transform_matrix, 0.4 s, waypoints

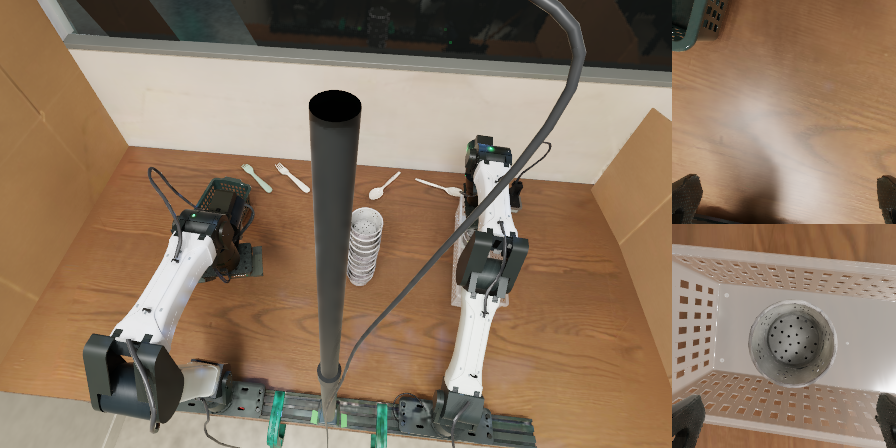R 488 -352 136, 7 -33 -94, -100 1 -8, 91. L 239 244 177, 15 5 -99, 23 -97 -1, 92. Camera -112 -8 930, 56 4 -83, 9 -100 2
right matrix: -0.033 -0.997 0.073 0.488 -0.944 0.008 -0.329 -0.352 0.328 -0.080 -0.941 0.136; gripper: 0.091
left matrix: 0.961 0.229 0.152 0.239 0.224 -0.973 0.048 0.244 0.159 -0.012 -0.987 0.177; gripper: 0.092

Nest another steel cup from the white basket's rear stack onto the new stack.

right matrix: -0.074 -0.996 0.053 0.491 -0.940 0.051 -0.338 -0.374 0.334 -0.074 -0.939 0.117; gripper: 0.092
